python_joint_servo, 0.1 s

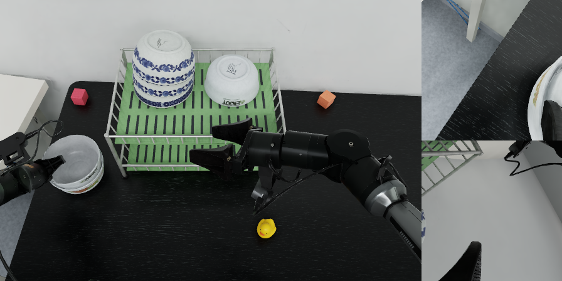R joints 19 83 -61 84 50 108, 295 -17 343, 24 94 -25, -78 34 53, 99. L joints 12 98 -40 -13 2 -13, 361 385 89, 53 15 -84, 50 -85 16, 5. Camera -12 -17 859, 52 0 -85, 1 -100 1
right.servo_j([0.333, 1.444, -1.057, 1.459, 0.875, 1.892])
right.gripper.move(0.099)
left.servo_j([0.208, 1.707, -0.704, -0.231, 0.038, -0.233])
left.gripper.move(0.005)

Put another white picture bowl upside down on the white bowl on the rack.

right.gripper.move(0.100)
left.servo_j([0.247, 1.535, -0.751, -0.274, 0.224, -0.169])
left.gripper.move(0.000)
